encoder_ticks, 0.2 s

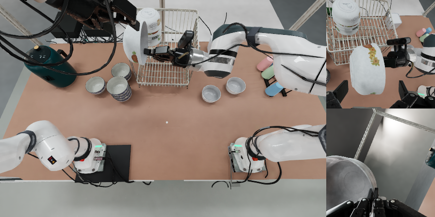R joints 18 -4 29 -126 135 119 -74, 346 89 535, 3 97 22, 41 19 -89, 6. L joints -45 -30 -9 -103 -1 109 -40, 281 124 683, 38 -44 -82, -31 -89 33, 89. Camera -55 18 936, 36 1 -93, -1 -100 -2
2255,2004,2384,619,3584,3407,1203,6,1536,1708,1949,878,2032,3284,1594,89

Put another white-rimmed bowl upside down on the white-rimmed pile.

2255,2004,2384,619,3584,3406,1205,0,1536,1703,1957,849,2028,3310,1601,90
